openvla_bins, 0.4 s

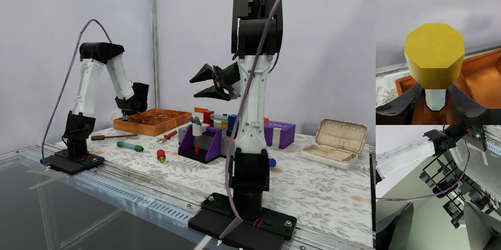R 29 -121 828, -78 40 48, 21 89 -40, 54. L -316 -74 1270, -61 -13 78, 79 -21 58, 21. Camera 350, -1 -97 -26

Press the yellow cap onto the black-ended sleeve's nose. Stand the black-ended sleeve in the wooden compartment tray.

128 128 128 128 128 128 151 128 128 128 128 128 128 0
